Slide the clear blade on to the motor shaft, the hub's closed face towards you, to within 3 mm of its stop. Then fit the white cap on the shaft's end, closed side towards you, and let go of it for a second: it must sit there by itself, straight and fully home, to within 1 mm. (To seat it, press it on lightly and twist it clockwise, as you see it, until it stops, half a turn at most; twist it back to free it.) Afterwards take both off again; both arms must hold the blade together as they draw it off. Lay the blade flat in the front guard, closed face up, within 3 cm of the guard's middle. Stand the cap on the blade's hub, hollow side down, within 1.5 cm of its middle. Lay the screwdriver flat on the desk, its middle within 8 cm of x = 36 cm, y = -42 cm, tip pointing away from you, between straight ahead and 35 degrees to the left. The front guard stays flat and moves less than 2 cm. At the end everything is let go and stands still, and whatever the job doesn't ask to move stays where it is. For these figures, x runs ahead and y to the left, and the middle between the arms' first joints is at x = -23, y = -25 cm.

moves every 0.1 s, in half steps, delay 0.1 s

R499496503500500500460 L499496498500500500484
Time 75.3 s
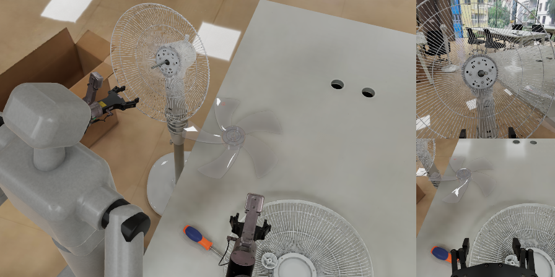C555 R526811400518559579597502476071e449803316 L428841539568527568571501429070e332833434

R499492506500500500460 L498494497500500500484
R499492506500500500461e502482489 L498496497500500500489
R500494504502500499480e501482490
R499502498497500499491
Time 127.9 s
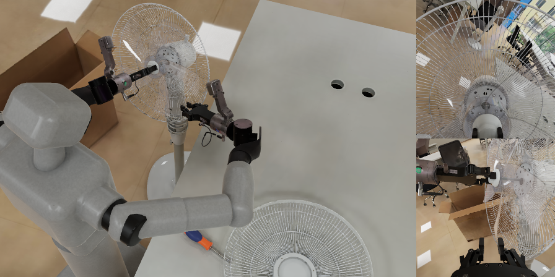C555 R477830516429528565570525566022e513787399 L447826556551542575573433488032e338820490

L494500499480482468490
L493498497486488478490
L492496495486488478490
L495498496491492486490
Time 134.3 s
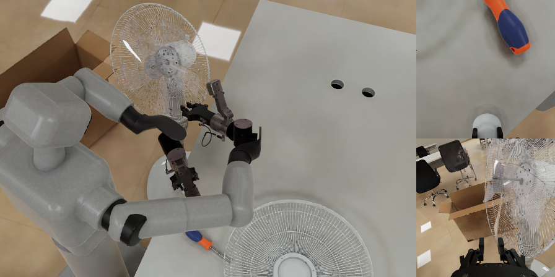C555 R477830516429528565570525566022e513787399 L479867459513599502409513461032e405783497

L500516500
L499518498
L499518498
L499516498
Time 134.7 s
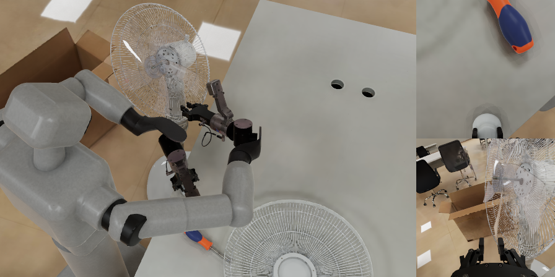C555 R477830516429528565570525566022e513787399 L479870459513599502409513461032e405784497

L499516498
L501516497501500497490
L501516497
L500500500
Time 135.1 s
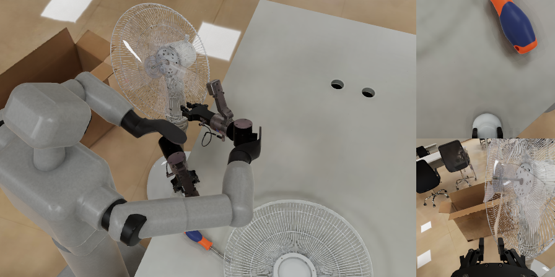C555 R477830516429528565570525566022e513787399 L480871459515599502409515461032e405786496

L500500500
hold
hold
hold
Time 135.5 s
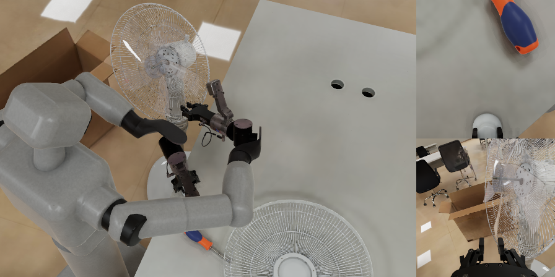C555 R477830516429528565570525566022e513787399 L480872459515599502409514461032e405786496

L500500500500500500515
L500500500500500500515
L499500498500500500513
hold
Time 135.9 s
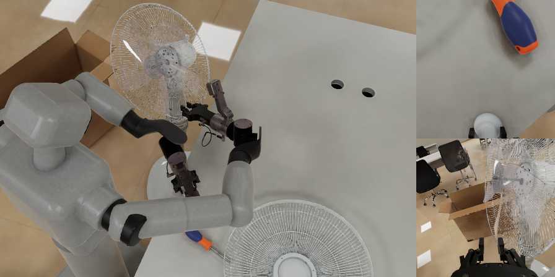C555 R477830516429528565570525566022e513787399 L480872459515599502409514461046e404786496

hold
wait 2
L497470499501500483500
L494440499503500467500
L470420517503500463476
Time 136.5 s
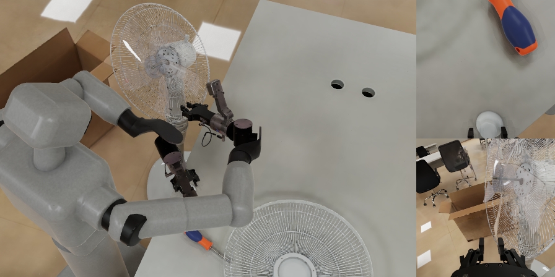C555 R477830516429528565570525566022e513787399 L480866459526596504412526461046e399786500

L451412531503500463476
L464446525501500478484
L485484507
hold
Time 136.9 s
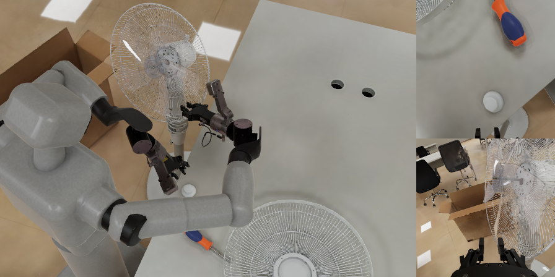C555 R477830516429528565570525566022e513787399 L474855463541591505417540462022e386786509

hold
hold
L497502514497496502500e492500503
L489504547485486510500e470498512
L480502591467472516500e437498523
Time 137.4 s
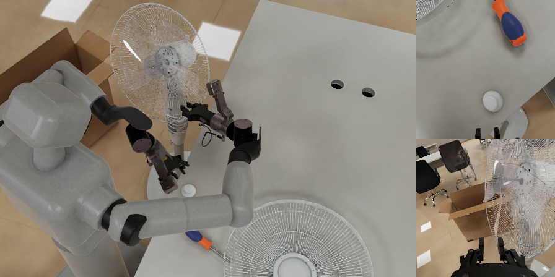C555 R477830516429528565570525566022e513787399 L473855466538592501417535457022e381786510

L471486634452460514500e405496529
L460462665441454504500e381492528
L450428690436450493500e366488521
L436392709438450480500e362482510
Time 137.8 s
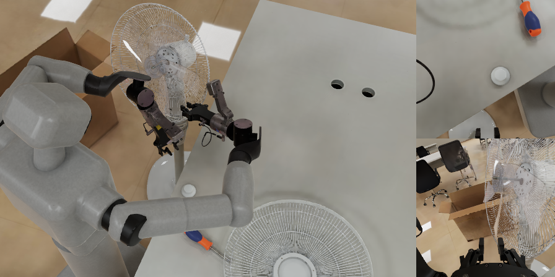C555 R477830516429528565570525566022e513787399 L465847494538588472432506427022e361784514

L421362718447452465500e365478496
L403348713462456455500e373476486
L393354686476464454500e392476479
L400380641488472463500e418478479
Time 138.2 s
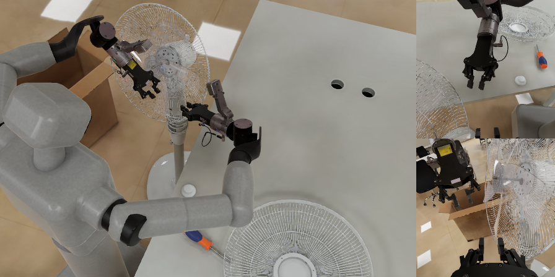C555 R477830516429528565570525566022e513787399 L450821529566564462453496412022e339781514

L431426586495482477500e450486484
L469470534497492492500e481494493
L493496507
hold
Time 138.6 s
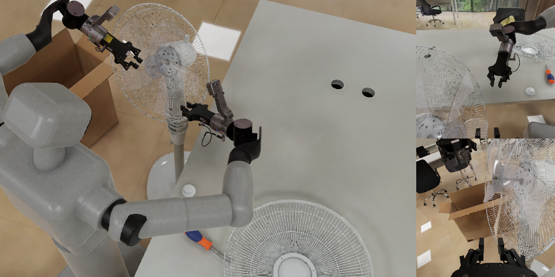C555 R477830516429528565570525566022e513787399 L438808544578553467462498407022e330778511

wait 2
L503496508498498497500e506502501
L509484530490492492500e516506506
L518470558480486484500e532510510
L521462579472480475500e544514513
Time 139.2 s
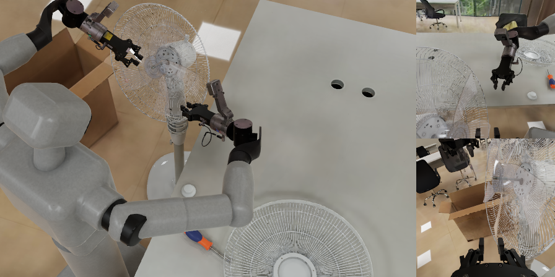C555 R477830516429528565570525566022e513787399 L440805550583546467467493406022e333779512

L518460593469476470500e548516512
L512466594469474470500e551518510
L505474587473476472500e548516508
L502482570479480478500e539512506
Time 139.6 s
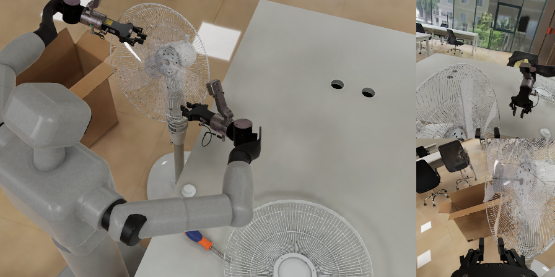C555 R477830516429528565570525566022e513787399 L442797568595520476480479404022e341782514

L500492545487488487500e525508503
L501496516494496494500e513504501
L502498503
hold
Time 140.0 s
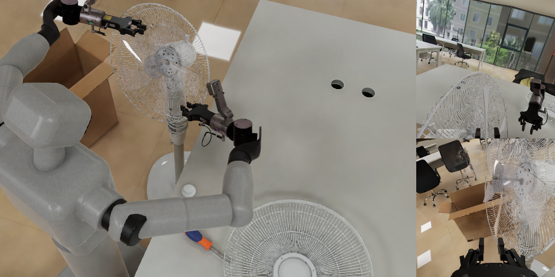C555 R477830516429528565570525566022e513787399 L442795574597513480484474405022e346784514

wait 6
L530504495499498498500e512506500
L584512487497496495500e536518501
L599514477494498494500e545522500
L556508481e525512498
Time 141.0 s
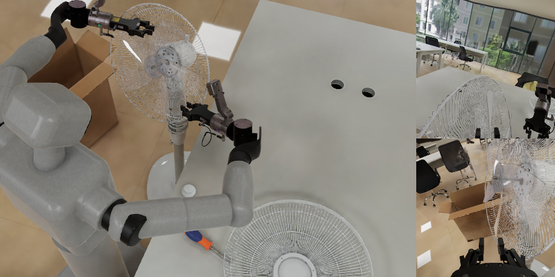C555 R477830516429528565570525566022e513787399 L455797572598510482485472405022e349785514

L513500494
hold
hold
hold
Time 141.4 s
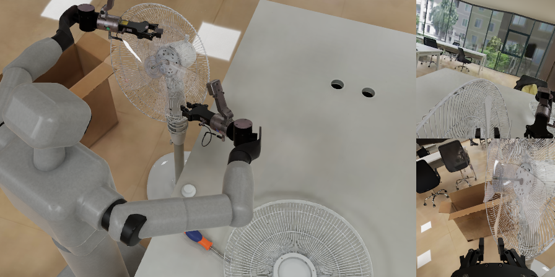C555 R477830516429528565570525566022e512788401 L456797571598509482485472405022e352786514

hold
R490506521502504499500e493506511
R462524571502514499500e475522547
R427542617500522500500e450538581
R400546634501524502500e429544597
R400540618499522503500e424540589
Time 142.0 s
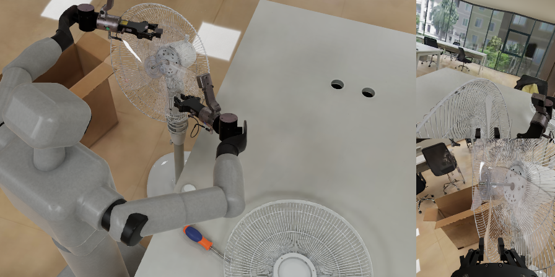C555 R465837537440528575580524555022e505792410 L456797571598509482485472405022e352786514

R427528575499514503500e444526557
R467512530e474510523
R497504507
R504502500
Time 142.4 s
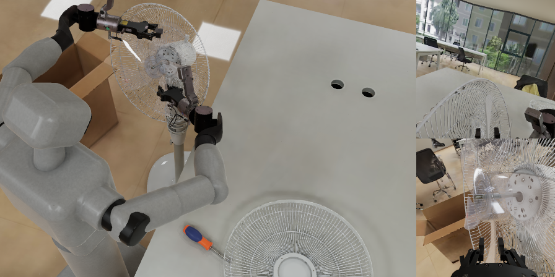C555 R456840547444527578583525550022e497796420 L456797571598509482485472405022e352786514

hold
hold
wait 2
R500500500500500500495 L500500500500500500495
R500500500500500500495 L500500500500500500495
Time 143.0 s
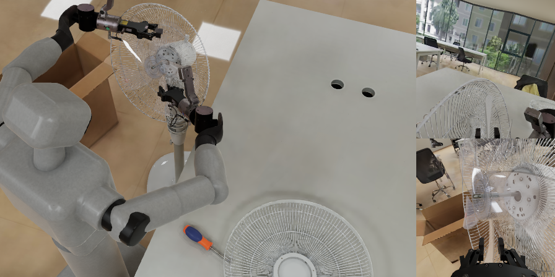C555 R456841547444528578583525550021e497796420 L456797571598509482485472405021e352786514

R500500500500500500495 L500500500500500500495
R500500500500500500495 L500500500500500500495
R500500500500500500495 L500500500500500500495
R500500500500500500495 L500500500500500500495
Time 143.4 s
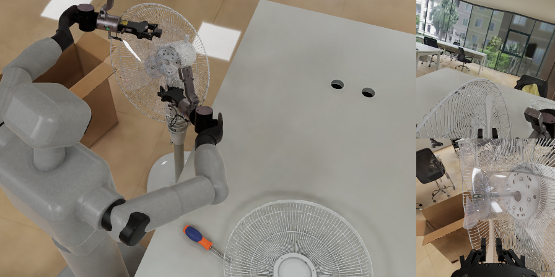C555 R456841547444528578583525550015e497796420 L456797571598509482485472405014e352786514

R500500500500500500495 L500500500500500500495
R500500500500500500495 L500500500500500500495
R500500500500500500495 L500500500500500500495
R500500500500500500495 L500500500500500500495
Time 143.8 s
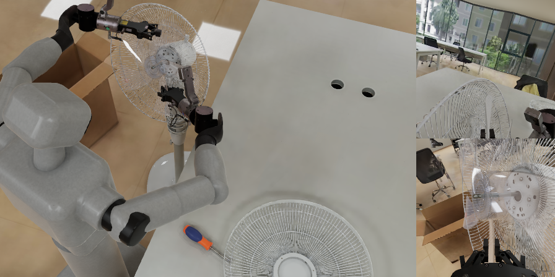C555 R456841547444528578583525550006e497796420 L456797571598509482485472405004e352786514

R500500500500500500495
hold
hold
L500500500500500500509
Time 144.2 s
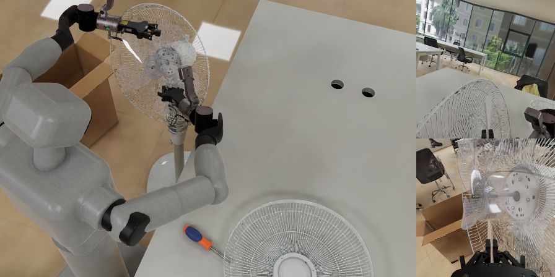C555 R456841547445527579583525550002e497796419 L456797571598509482485472405003e352786514

R497500499500500500509
R500500500
hold
hold
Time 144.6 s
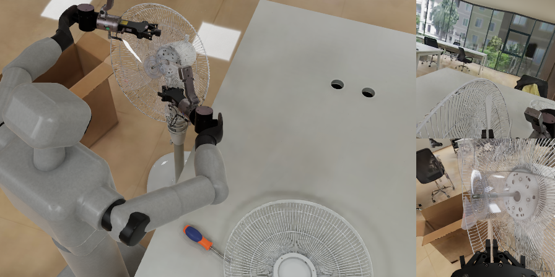C555 R456841547445527579583525550003e497796419 L456797571598509482485472405003e352786514

R499500498 L499500498
R497498495 L498498497
R497498495 L497498495
R497498495 L497498495
R497498495 L495498496
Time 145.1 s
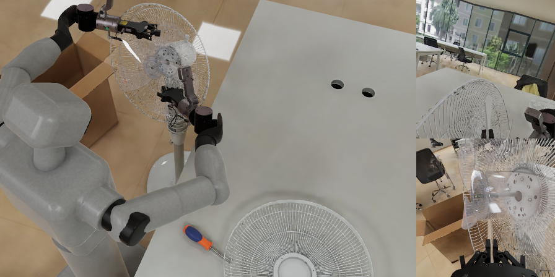C555 R456840546445527579583525550003e498796419 L456797570598509482485472405003e350786514

R497498495 L495498496
R497498495 L497498495
R497498495 L497498495
R497498495 L495498496
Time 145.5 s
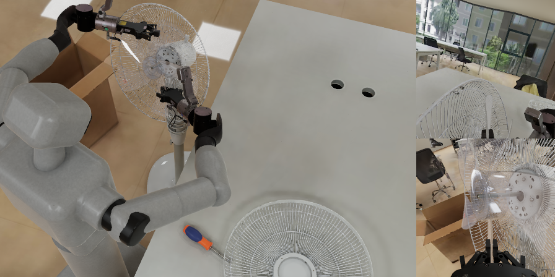C555 R455840545445527579583525550003e499796418 L455796569598509482485472405003e349786514

R497498495 L495498496
R498498497 L498498497
hold
hold
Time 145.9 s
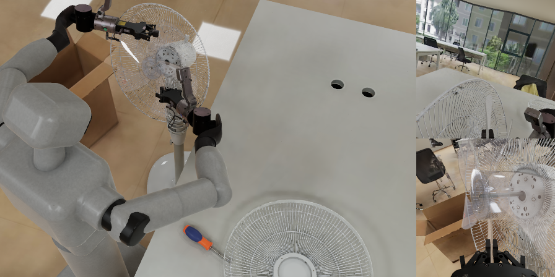C555 R455839544444527578583525550003e499796417 L455796569598509482485472405003e347787514

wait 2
R495494492 L493496493
R489490483 L489492486
R488490481 L487490482
R489492483 L489492483
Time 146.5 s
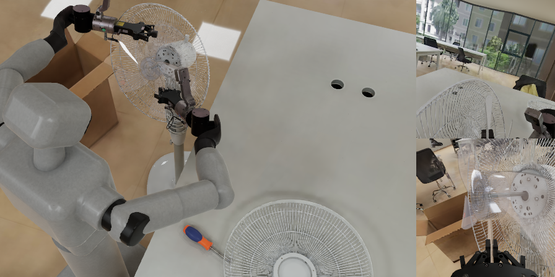C555 R453838542445528579583525550003e501796415 L453795566598509482485471405003e343787513

R490492485 L490492485
R491492486 L491494486
R495494492 L494496490
R496492493 L495494492
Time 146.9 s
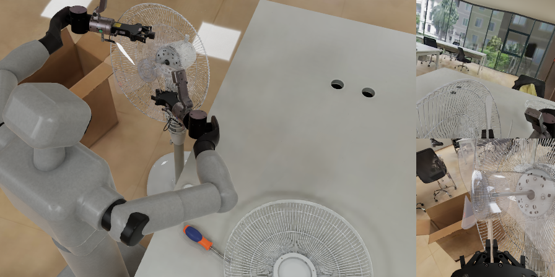C555 R451837539444528578583525550002e503796412 L451794564598509482485471405003e339787512

R496492493 L494492490
R496492493 L494492490
R496494493 L495494492
R497494495 L496494493
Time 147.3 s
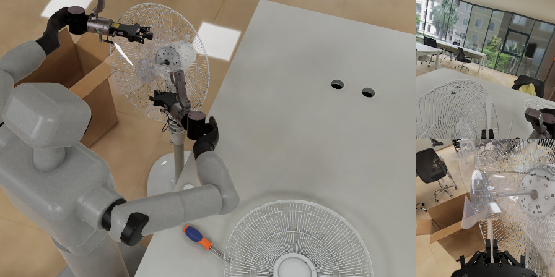C555 R450836537444528578583525550002e504795411 L450793562598510482485471405003e337787511

R497494495 L496494493
R498494497 L496494493
R500494496 L497496495
R500494496 L497496495
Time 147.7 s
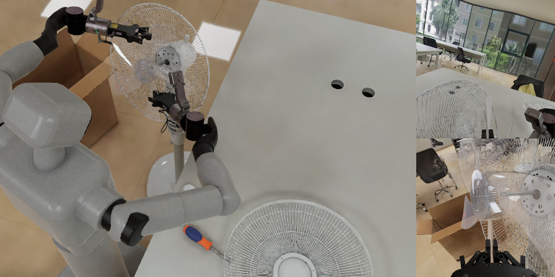C555 R449835536444528578583525550002e504795410 L449792561598510482485471405003e335786511

R498494497 L497496495
R499494498 L498496497
R499494498 L498496497
R499494498 L497494495
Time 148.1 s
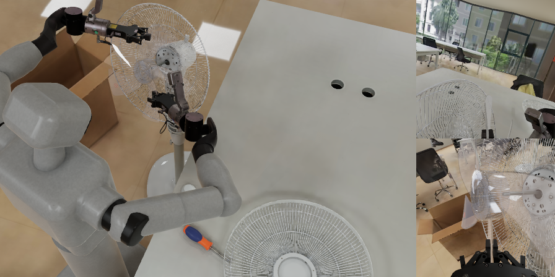C555 R448835535444528578583525550002e505795409 L449792560598510482485471405003e334786510

R498494497 L497494495
R501494497 L497496495
R501494497 L497496495
R499494498 L498496497
